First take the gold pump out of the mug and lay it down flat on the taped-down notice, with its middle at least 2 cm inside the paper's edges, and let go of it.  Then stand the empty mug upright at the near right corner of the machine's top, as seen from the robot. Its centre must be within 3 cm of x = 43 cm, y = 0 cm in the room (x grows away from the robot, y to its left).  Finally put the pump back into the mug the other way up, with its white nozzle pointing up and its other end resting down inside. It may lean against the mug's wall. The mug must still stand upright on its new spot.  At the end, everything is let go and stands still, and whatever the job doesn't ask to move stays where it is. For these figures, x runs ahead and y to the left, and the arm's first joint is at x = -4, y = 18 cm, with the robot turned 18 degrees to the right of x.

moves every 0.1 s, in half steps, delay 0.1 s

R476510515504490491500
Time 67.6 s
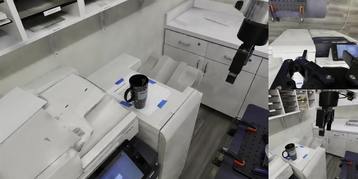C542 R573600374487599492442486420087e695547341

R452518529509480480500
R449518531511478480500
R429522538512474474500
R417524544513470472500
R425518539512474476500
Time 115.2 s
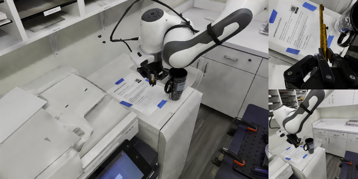C542 R520648431505597523596501473019e621536381

R554332472472498505490
R571344464468498506490
R582354460463496507490
R591380465456496510490
R596402470452496511490
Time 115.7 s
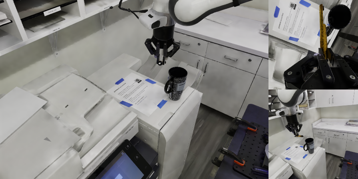C542 R528619427500600504596501472019e634531374

R590440485450496512490
R583470498448496512490
R568506515448496512490
R555530526445496513490
R541554535448498512490
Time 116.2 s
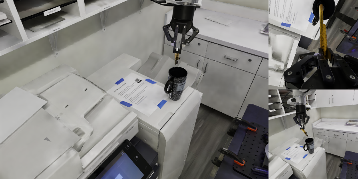C542 R542609426491596473596501472019e642530373

R531570543450498512490
R518564535459496508490
R510566533463496507490
R503566532465494508490
R502570533465494510490
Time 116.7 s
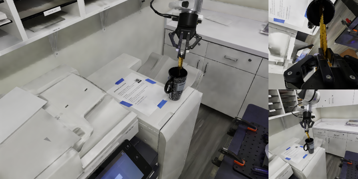C542 R548622434485585449596500472019e635533383

R502550525473496508490
R502556525476496506490
R501556521478496505490
R500554516478496505490
R501546513482496506490
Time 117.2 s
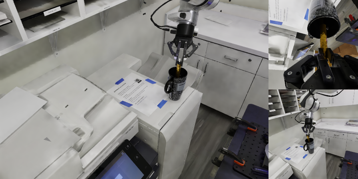C542 R548635439482576438596500472019e627538394

R502540511485496504490
R502532507486498505490
R503524503489498503490
R504518501489498503490
R504510499491498504490
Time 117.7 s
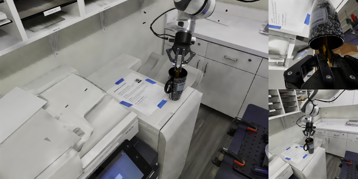C542 R548644442481572433596499472019e623542401

R502506499493498504490
R505506497493498504490
R505508497493498504490
R505508497493498502490
R502506499493498502490
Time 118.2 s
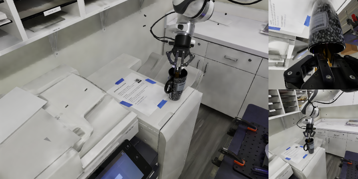C542 R548648442481570431596499473019e622544403

R502502499495498503490
R502498499495498503521
R503498497495498503521
R503498497495498503521
R503498497495498503513
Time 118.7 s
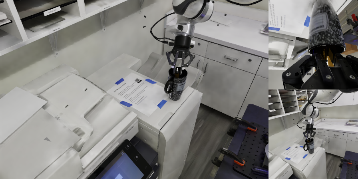C542 R548648442481570431596499473031e621544404

R503496497
R502494499
R502494499
R502496500
hold
